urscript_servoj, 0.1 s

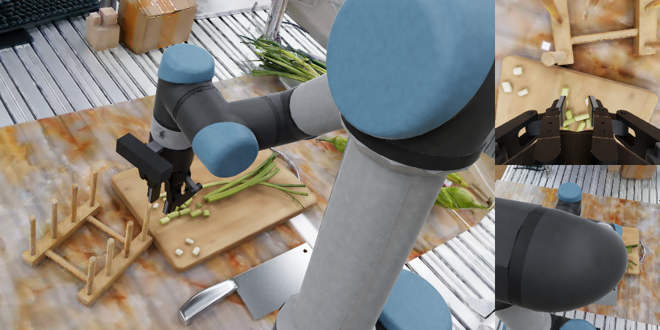R joints -184 -82 134 -142 -90 -113, 409 104 62, 0 0 -100, 95 31 0, 28. Camera -112 492 803, 49 -54 -69, -56 -80 23
servoj([-3.2165, -1.4284, 2.3379, -2.4773, -1.5716, -1.9660])
rq_move(172)

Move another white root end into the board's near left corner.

servoj([-3.2067, -1.3849, 2.3032, -2.4864, -1.5722, -2.1926])
